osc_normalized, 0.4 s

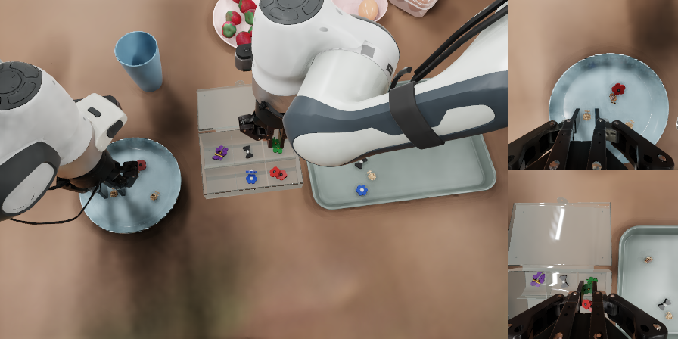R 437 -2 43, -1 1 -100, 0 -100 -1, 17. L 386 307 22, 0 0 -100, 1 -100 0, 28. Camera 110 74 750, 36 -4 -93, -13 -99 -1

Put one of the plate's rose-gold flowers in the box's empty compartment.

[-0.001, -0.002, -0.003, 0.000, 0.000, 0.000, 1.00, 0.000, 0.000, 0.000, 0.000, 0.000, 0.000, 0.35]
